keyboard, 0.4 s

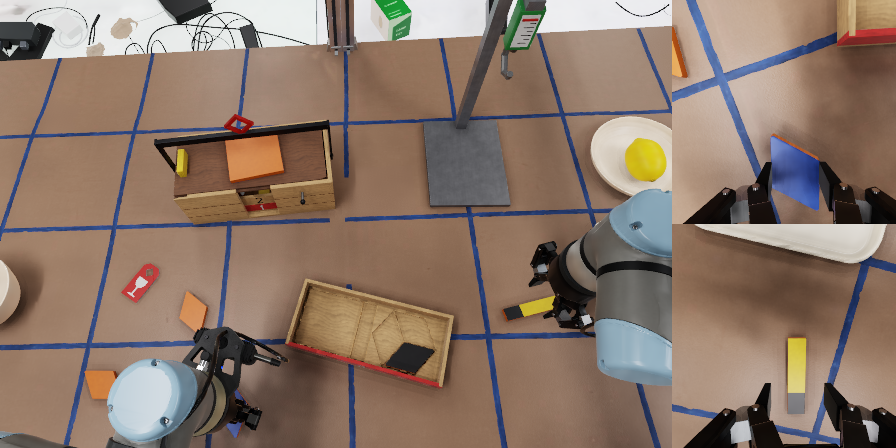R 319 739 191, 0 100 -1, 24 -1 -97, 52. L -205 759 21, 0 100 -1, 95 0 -30, 46. Camera 798, -4 91 42, 100 5 0

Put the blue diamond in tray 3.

R> x1 L> d11 r12 w5 q1 x40
